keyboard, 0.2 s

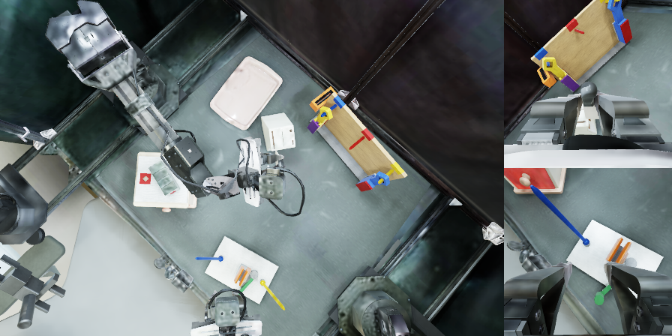R -65 739 -209, -13 81 57, 99 12 6, 37. L 71 677 113, 76 56 32, 5 43 -90, 12. Camera 885, 0 99 14, 100 0 0

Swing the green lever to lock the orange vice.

R> d3 f3 s29 i3 e5 x1 L> a1 f14 s15 k5 e3 j1 x12
